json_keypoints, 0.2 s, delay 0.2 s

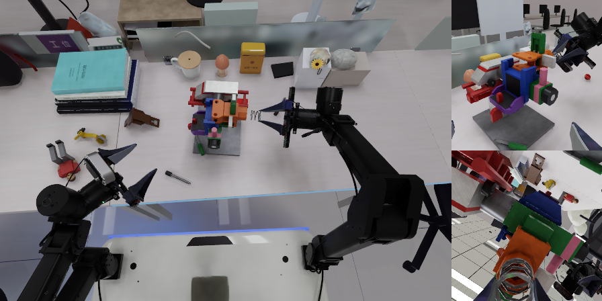R 390 -159 197, 24 94 -23, -87 11 -47, 28. L 244 162 250, 64 -77 0, -77 -64 -1, 86. Camera 32 -29 793, 39 -3 -92, -4 -100 1
{"right": {"points": [361.4, -272.3, 224.5, 411.5, -161.7, 208.7, 369.4, -156.4, 185.9]}, "left": {"points": [167.1, 254.0, 249.4, 203.5, 128.0, 249.5, 284.8, 196.0, 250.3]}}

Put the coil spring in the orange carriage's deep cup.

{"right": {"points": [360.2, -267.7, 230.4, 394.9, -153.9, 211.8, 377.6, -152.0, 202.0]}, "left": {"points": [167.3, 253.9, 249.7, 203.6, 127.8, 249.7, 285.1, 196.1, 250.3]}}
